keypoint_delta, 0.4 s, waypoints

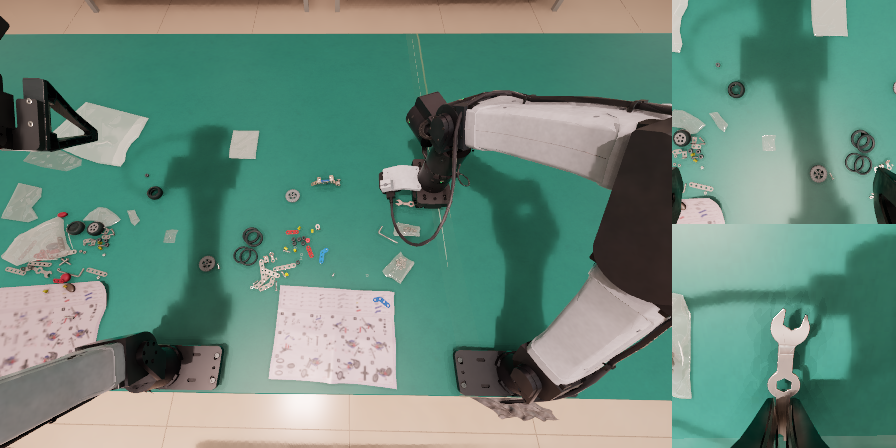R 181 532 279, -1 100 -2, 1 2 100, 8. L -348 242 224, 2 89 46, 100 0 -4, 98. Camera 556, -1 92 39, 100 1 0

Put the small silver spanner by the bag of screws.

R502504511506500507502500497 L500500500
